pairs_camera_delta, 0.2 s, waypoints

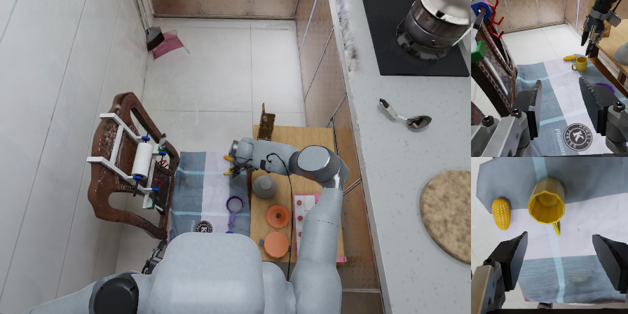R -14 59 1384, -22 28 93, -19 93 -33, 62. L -228 293 1063, 24 -67 71, 97 24 -10, 34. Camera 1420, 1 -41 -91

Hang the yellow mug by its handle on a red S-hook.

R: position x=+7 y=+0 z=+9 rotation rx=-1.0 ry=+1.3 rz=-0.6 grip=+5 | L: position x=+0 y=+0 z=+0 grip=+1
